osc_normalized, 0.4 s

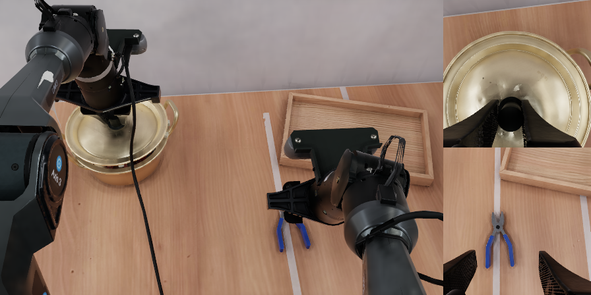R 227 -178 103, 44 2 -90, -1 -100 -3, 66. L 400 122 115, 23 -3 -97, -7 -100 1, 24. Camera -133 -22 713, 61 -3 -79, -5 -100 0

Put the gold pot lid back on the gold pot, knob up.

[0.000, 0.000, 0.000, 0.000, 0.000, 0.000, -0.32, 0.000, -0.002, 0.001, 0.000, 0.000, 0.000, 0.66]
